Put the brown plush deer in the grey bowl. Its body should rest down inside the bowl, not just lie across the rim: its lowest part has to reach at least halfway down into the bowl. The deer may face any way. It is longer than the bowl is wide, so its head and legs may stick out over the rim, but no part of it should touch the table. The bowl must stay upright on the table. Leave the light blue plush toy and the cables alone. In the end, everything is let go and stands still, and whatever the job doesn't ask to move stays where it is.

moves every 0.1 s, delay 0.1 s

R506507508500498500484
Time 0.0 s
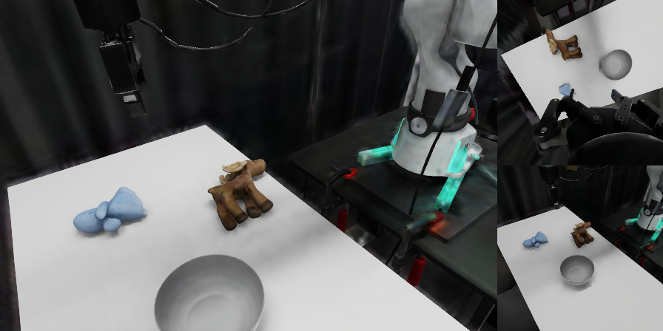C534 R460549365508600502524500403088e566458406

R511513515500497501484
R516519522499496502486
R518519523499495502495
R516517521500496501500
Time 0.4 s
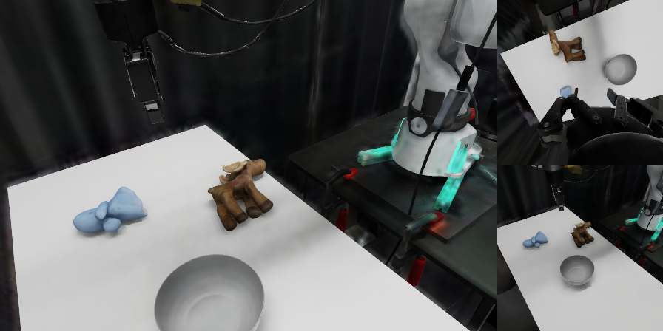C534 R465555371507600502529500404072e569456408

R515518520500496501500
R515520520499495501500
R516521522499495502500
R516522522499495502500
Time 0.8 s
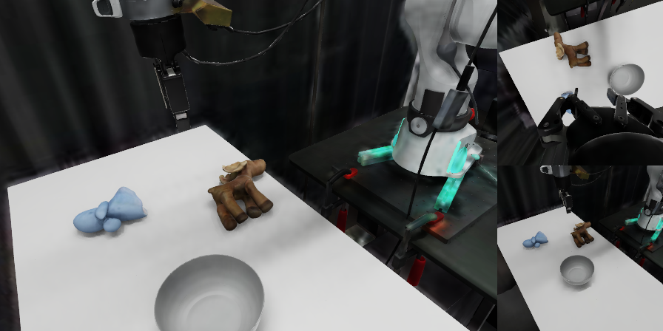C534 R472565381506600501536499407072e574453412

R516522520500495502500
R515523520500495501500
R514523519499495501500
R514523519499495501500
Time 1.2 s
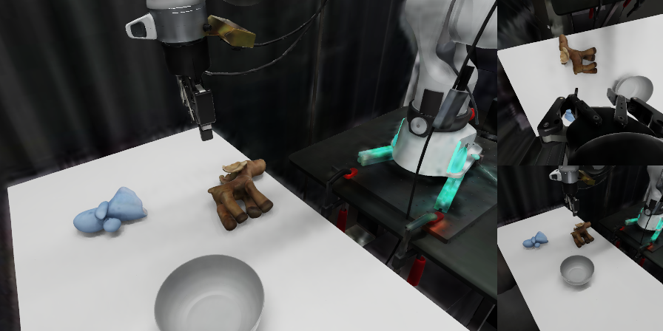C534 R478574389504600502543500410072e577452414

R514524518499495502500
R513526516499495502500
R512527516499495502500
R511527516500496501500
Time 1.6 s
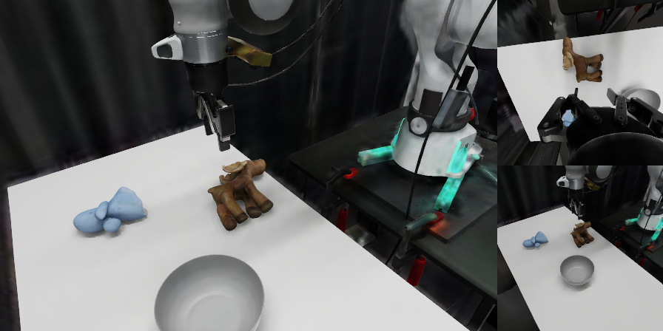C534 R484585396502600501550500413072e576452415

R509530513499496501500
R507530509499495501500
R506528508499496501500
R503518506
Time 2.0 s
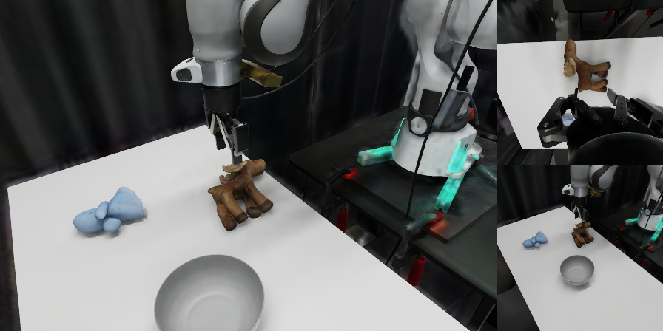C534 R488598401501600501555500417072e572453414

R501513503499498501500
R501513502
R501515501500499501500
R500512500
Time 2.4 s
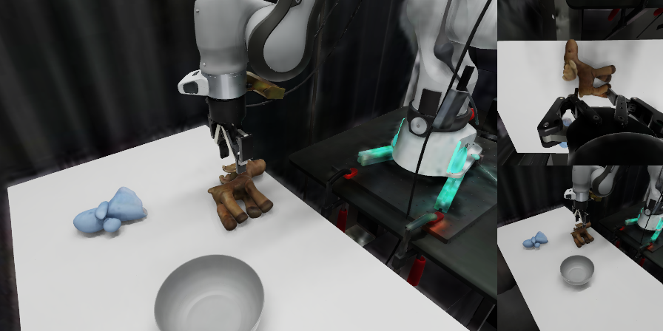C534 R488603402501600500557500418072e569455413

R500507500500499500500
R501506501
R500507501499499500500
R500508500
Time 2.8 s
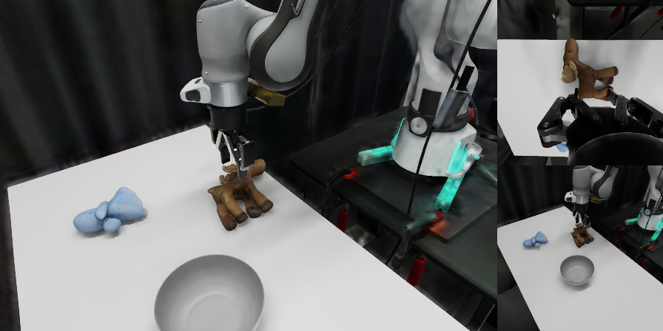C534 R489606403501600501558500419072e566456412

R500508500500499501500
R500504500
hold
hold
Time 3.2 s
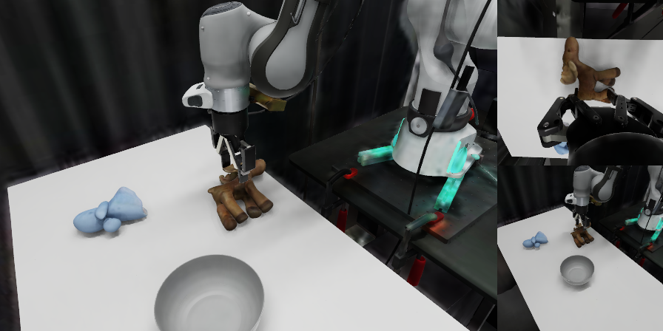C534 R489609403500600500559500419072e564457412

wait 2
R496511500
R494521501500499500500
R494520500
R496515500
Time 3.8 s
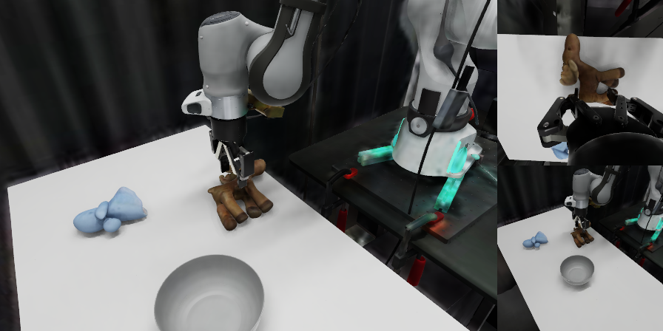C534 R488614403500600501560501420072e561459411

R499511499
R499516500
R498516499
R498508499
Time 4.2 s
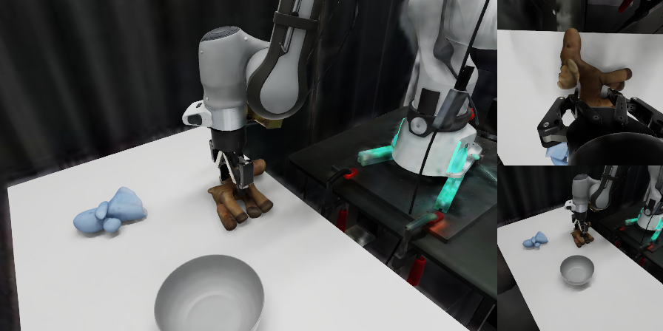C534 R487619403500600501560501420072e556463410

R499505499
R500507500
R500509500
R499508500
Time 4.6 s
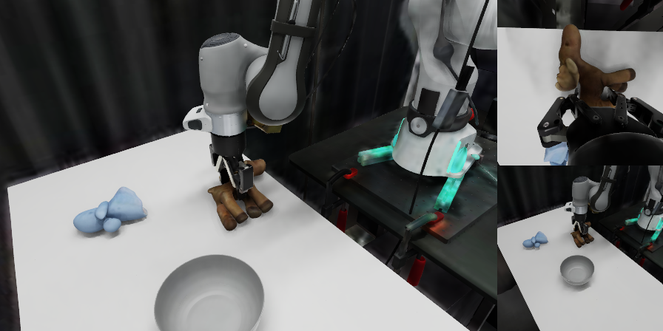C534 R487622403500600501560501420072e553465409

R499506499
R499506499
R500505499499500500460
R500502500499500500460
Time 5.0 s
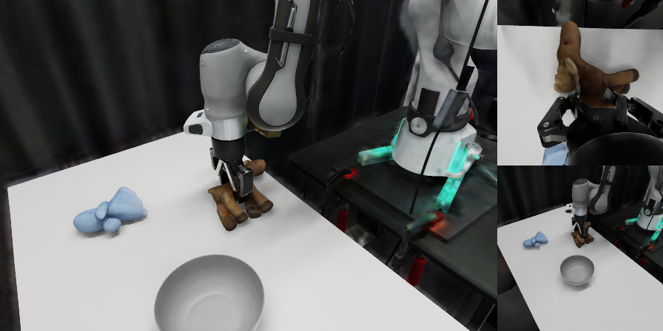C534 R487624403500600500560500420070e552466409

R500501500499500500460
R500501500500500500460
R500501499500500500460
R500501499500500500460
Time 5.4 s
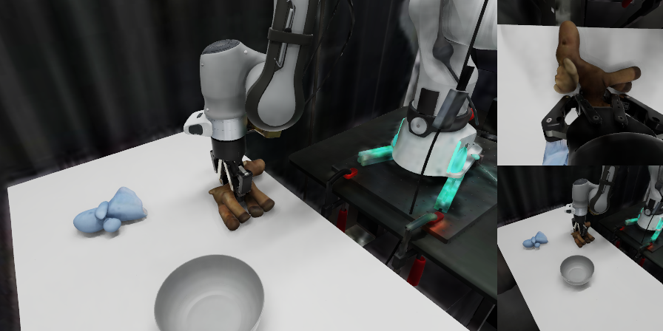C534 R487624403500600500560500420054e551466409

R500501500500500500460
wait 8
R500489499
R500479498
R501463490501502496490
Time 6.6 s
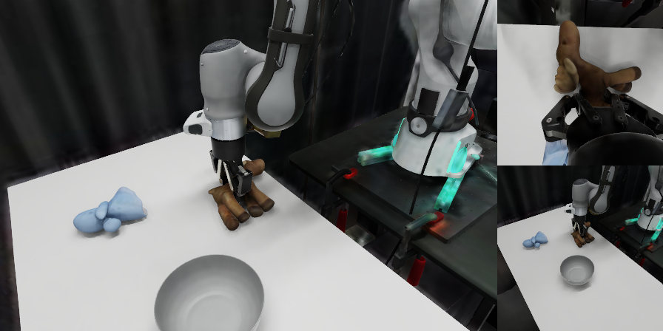C534 R486623403499600500560500420054e553465409

R502456483501503493490
R500459468503505490490
R500467460503507488490
R500480460504506489490
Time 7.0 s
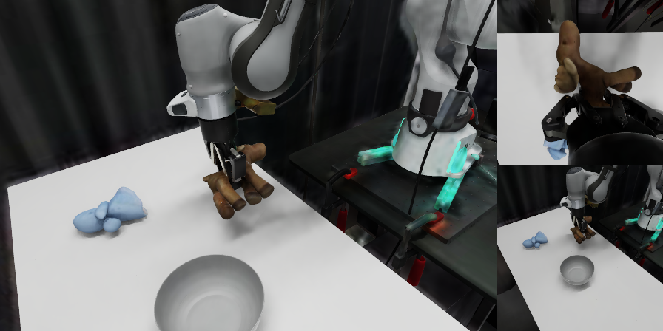C534 R487605390513599502553495416054e561460408

R498486466503505491490
R499490471502505491490
R499492481501503494490
R498492479502503495490
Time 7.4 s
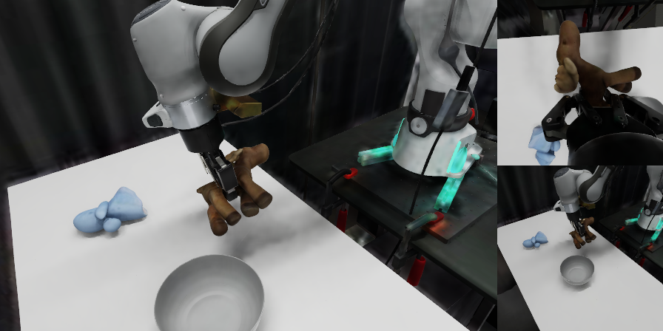C534 R487601377525597504548491413054e559462402

R500493475502504494490
R499491463502504491490
R498493478502503494490
R498494482502503495490
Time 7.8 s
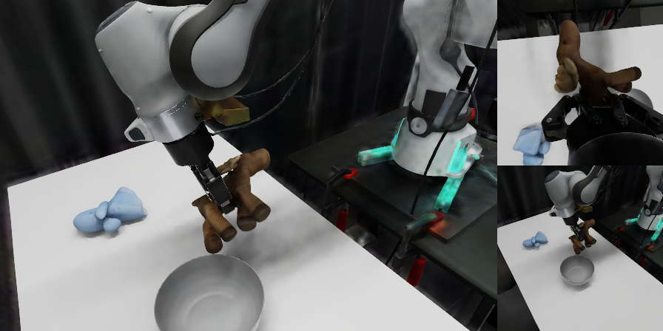C534 R487599366533594505543489410054e555466399

R500494475502505493490
R499492463502505491490
R497495477502503495490
R498496481502503495490
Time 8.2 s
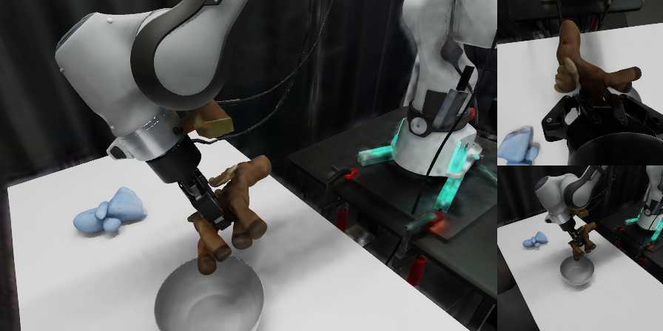C534 R487598354543590505536488408054e550473393

R500495476502504493490
R497496468502504492490
R497498478502503495490
R498496485501503496490
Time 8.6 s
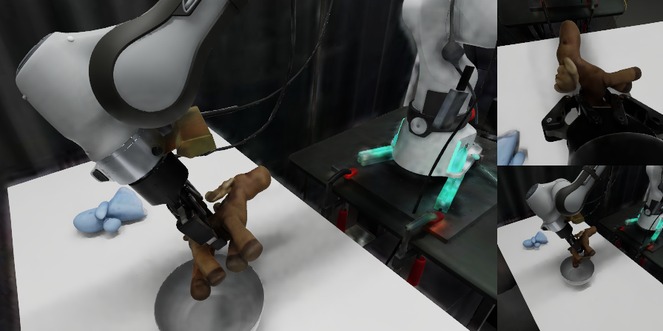C534 R487598344550586505531487406054e545480390

R499496486501503496490
R499499486501502496490
R498500490501502497490
R498497493
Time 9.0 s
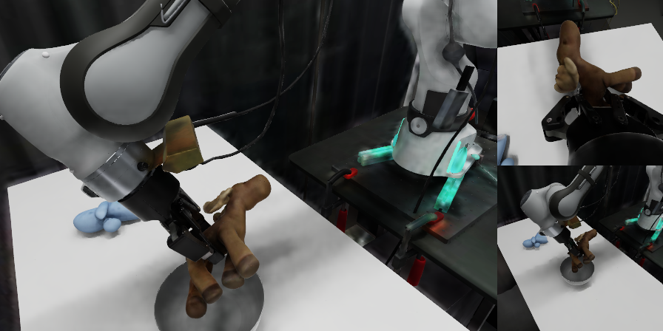C534 R487599338555583503527486405054e542486387

R499496494501501498490
R500498494
R499499494501501498490
R498498494501502498490
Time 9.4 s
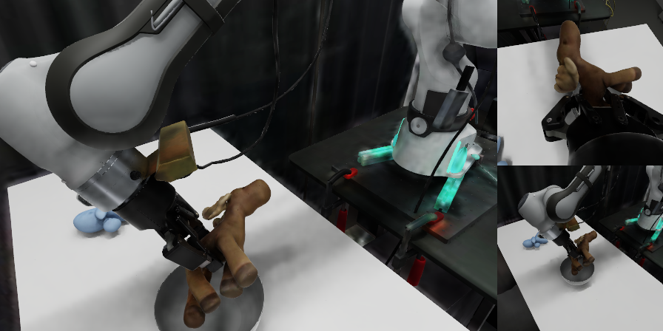C534 R487599335557582504526486404054e540489386

R499496496
R499497499
R500497501
R499496502
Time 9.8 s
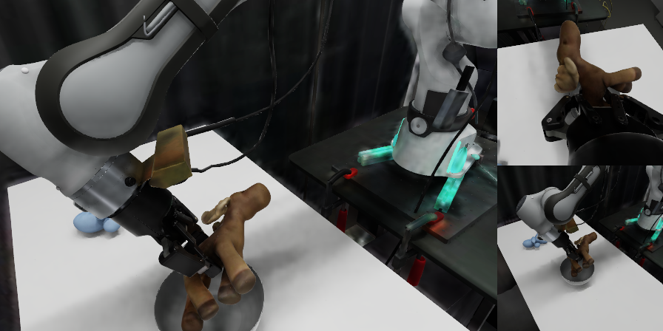C534 R486599333558581503524486404054e540491385

R499496502
R499497502
hold
hold
hold
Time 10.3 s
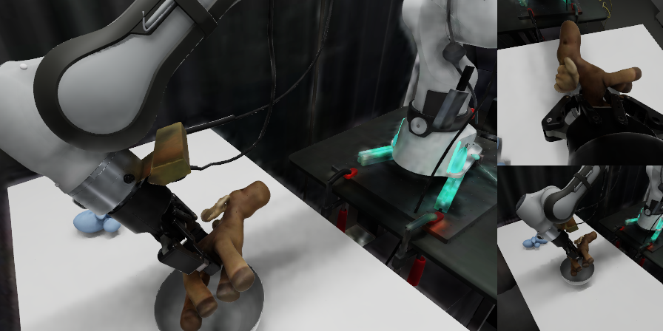C534 R486598334558581503524486404054e539491385

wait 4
R499509501501500500490
R497519502502500500490
R497526501
R497523499502500500490
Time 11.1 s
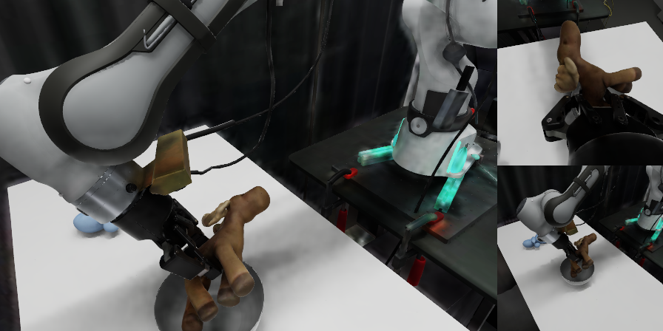C534 R486605335559581505524488404054e538494384

R498515499
R498510499
R499509500
R499509500
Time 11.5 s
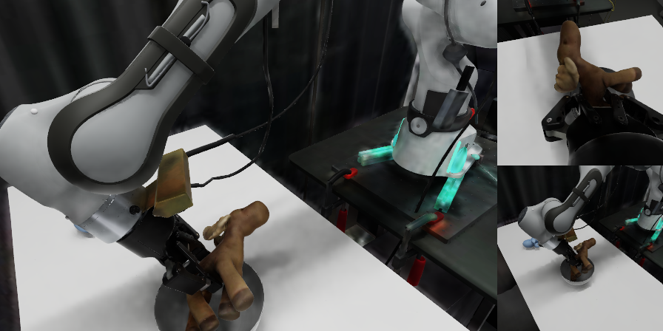C534 R486610335559581506524489404054e537499383

R499509500
R499508500
R499505499
R499505499
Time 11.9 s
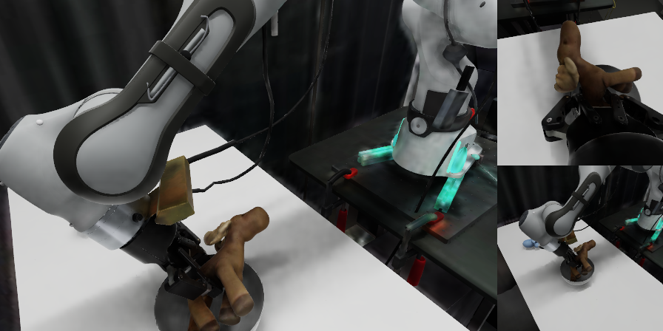C534 R486613335559581506524490403054e536500383

R499506499
R499507500
R499504500
hold
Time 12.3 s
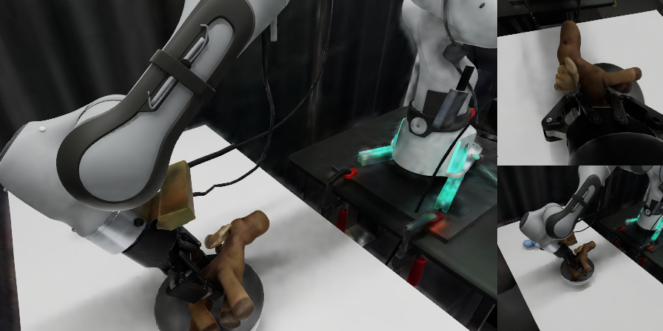C534 R486615335559581506524490403053e536501383

hold
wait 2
R500500499500500501514
R500500499500501501514
R501500500500501500514
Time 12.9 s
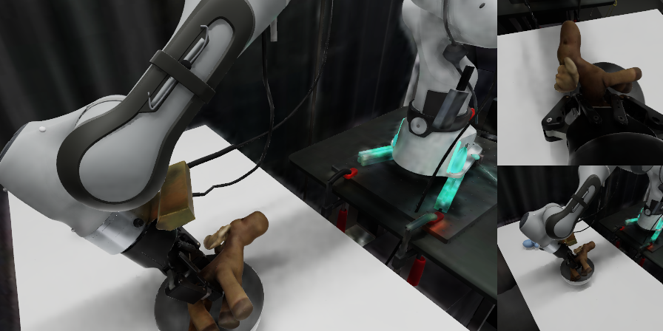C534 R485615335558581506524490404056e536501383

R501500500500500500509
hold
hold
hold
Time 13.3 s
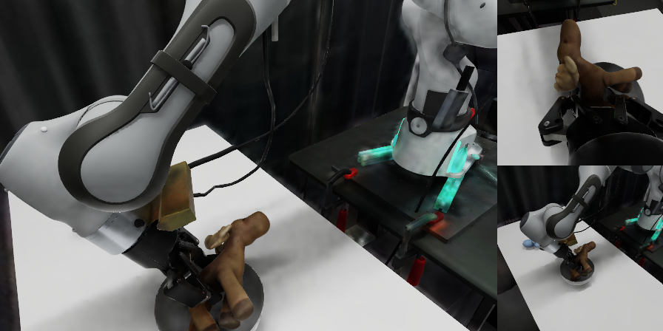C534 R485615334558581506524489404068e536501383

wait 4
R495492500
R490485499
R485475499
R483471499
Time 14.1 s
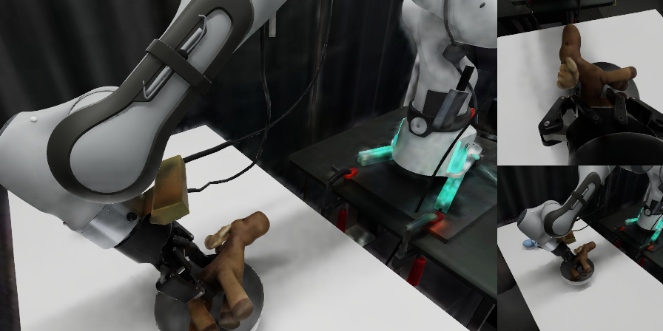C534 R482609334558582506524490403068e536501383

R483466498
R484462498
R488461499500500499520
R491464499500500499520
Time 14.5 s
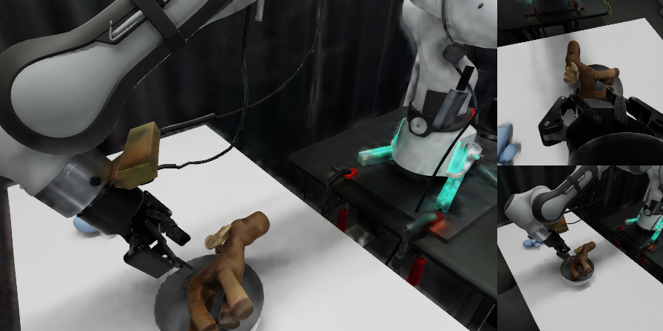C534 R476595334558581506524490403068e535502384

R496482499500500499518
R499496499500500500510
R501505499
R500502499
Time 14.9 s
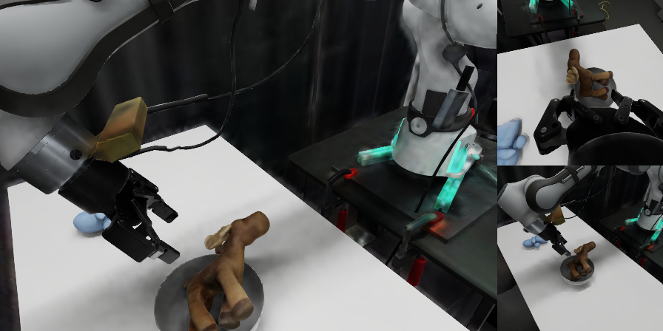C534 R474588334558581506524490403087e534502385

hold
hold
hold
hold
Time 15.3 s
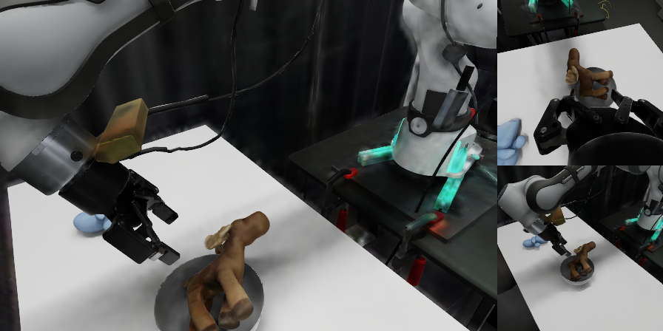C534 R474588333558581506524490403087e534502384

hold
hold
hold
hold
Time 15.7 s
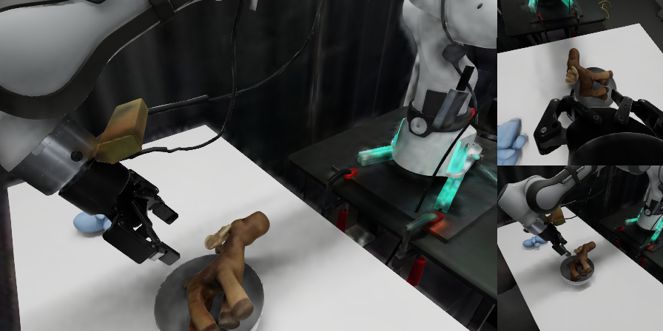C534 R475588333558581506524490403087e534502384

hold
hold
hold
hold
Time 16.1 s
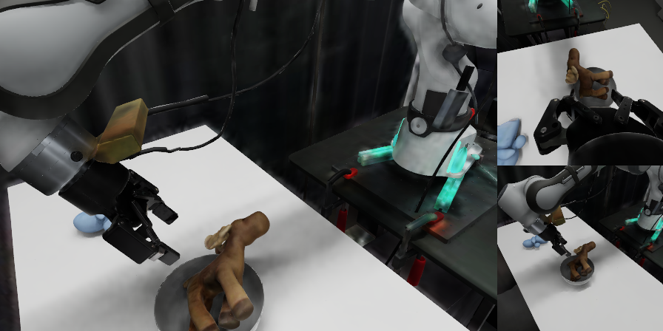C534 R474588333558581506524490403087e534502384

hold
hold
hold
hold
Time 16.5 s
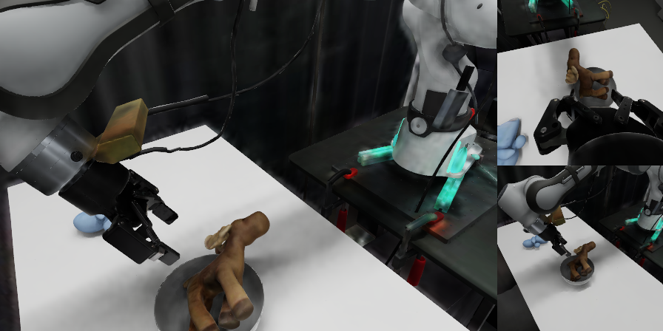C534 R474589333558581506524490403087e534502384

done
